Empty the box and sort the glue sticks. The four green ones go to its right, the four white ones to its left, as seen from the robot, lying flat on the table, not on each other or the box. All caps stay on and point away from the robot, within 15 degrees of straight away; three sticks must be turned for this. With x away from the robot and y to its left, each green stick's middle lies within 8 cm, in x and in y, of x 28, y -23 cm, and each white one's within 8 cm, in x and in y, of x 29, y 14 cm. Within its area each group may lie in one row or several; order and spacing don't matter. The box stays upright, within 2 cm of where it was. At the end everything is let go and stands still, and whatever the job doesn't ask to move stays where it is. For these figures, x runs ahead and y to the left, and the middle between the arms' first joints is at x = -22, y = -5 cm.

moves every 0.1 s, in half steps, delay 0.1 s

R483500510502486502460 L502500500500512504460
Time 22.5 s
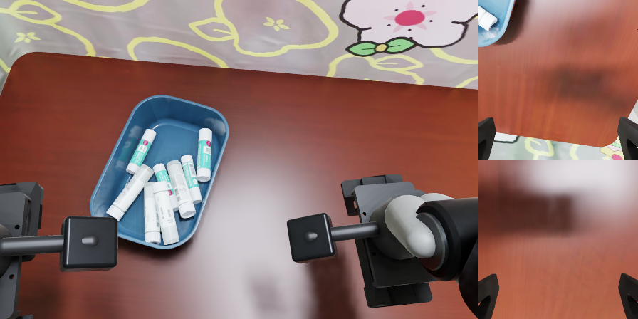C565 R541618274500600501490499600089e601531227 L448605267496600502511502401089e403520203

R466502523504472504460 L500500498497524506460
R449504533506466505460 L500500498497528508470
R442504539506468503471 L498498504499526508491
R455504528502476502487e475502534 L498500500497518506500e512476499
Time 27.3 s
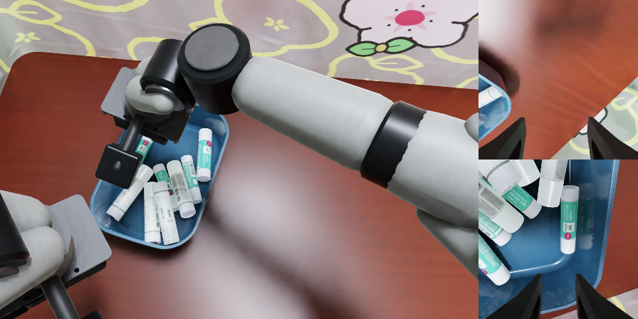C565 R470627320484597516407480531025e547553261 L454605266473596500419478445038e411511210

R468544499497500494500 L500500498496502498492
R457542492 L502502496494504497500
R463540492496498498500 L500502500494502497500
R476540498496498496500 L500502498494502497500
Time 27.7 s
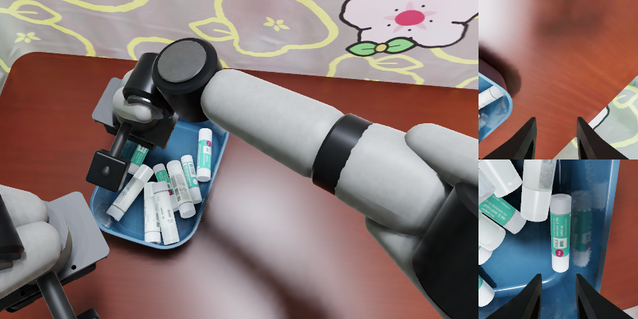C565 R464637321488598514406484532025e536556260 L453605267474597499418477447029e411511210

R488540501497500494500 L502504496494502497500
R488536497 L503504494494504497500
R492532497498500496500 L502504496494504497500
R502530500497500494500 L504504498494502497500
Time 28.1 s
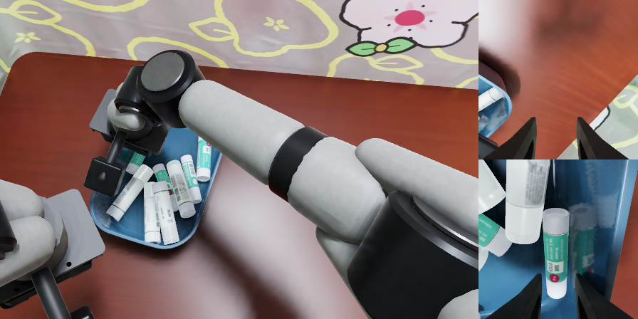C565 R464644322492599513406488532025e528557259 L453604267475597497417477449029e411511210

R502526500 L504506498494502497500
R498522498 L504506496494504497500
R496512498 L506506499494504497500
R498506500 L506504501492502495500
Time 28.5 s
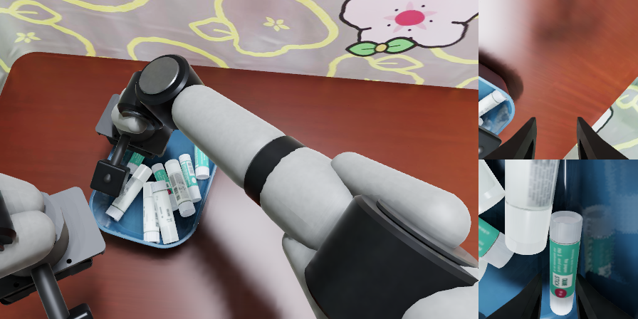C565 R464648323493599512406490532025e523558259 L453605268476597496416477452029e411511211

R498502502500498502486 L506506501492502495500
R498500500500500500486 L506506501494504497500
R498500498500500500492 L510508501494504497500
R500500500500500500494 L512506503494504497500
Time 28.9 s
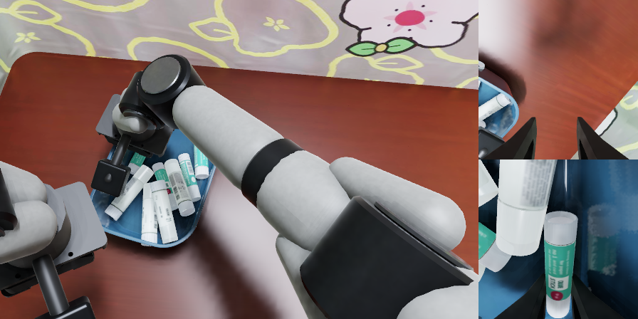C565 R464648323493599512406489531018e523558259 L454605269477597493414477454029e412512214

R515478511500500500494 L510506505494504497500
R532458525500502500494 L512508505494504495500
R543436532502502498504 L511508507494502495500
R542428526 L513508507492502497500
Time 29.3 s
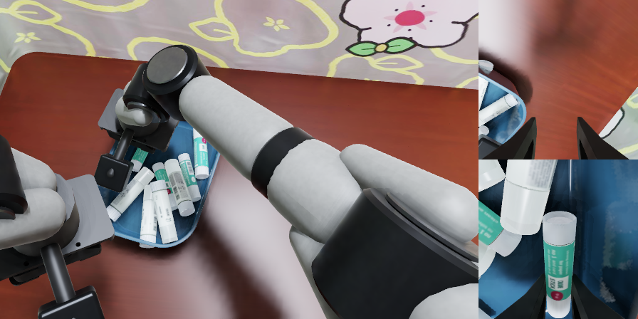C565 R468642325492599511406489532018e526555260 L455606271479597492413477456029e413514216

R529434509502496496500 L515508509492504497500
R522442496504492496500 L517510512494504495500
R539462488502492496500 L517512512494504495500
R557476487500492496500 L519512514494504497500
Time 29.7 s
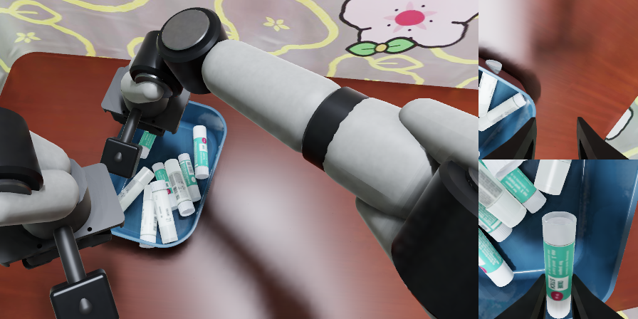C565 R470631322491599511404489525018e537549262 L458607274480597489412477459029e414516221

R579488492501494494500 L523512516494504497500
R582496488501492494500 L525512516494504495500e519508532
R574498485500492496500 L524512520494504495500e523510532
R570496483500490498500 L526512523494504497500
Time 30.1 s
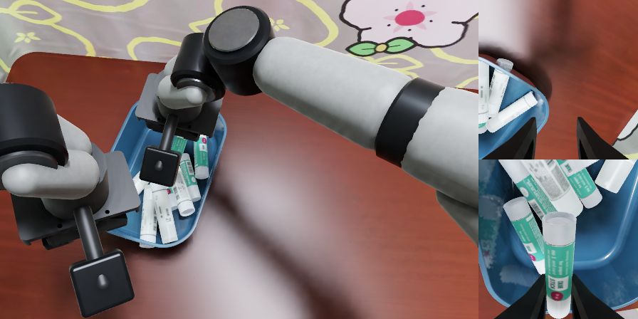C565 R487630319495599511402493519018e551545261 L461609279481597487410477462029e418519227

R570494483500490498500 L533510529494504495500
R572496483500490496500 L534514527494504495500
R570496481500490496500 L532520527492504495500
R568496480500488498500 L535518531492504495500
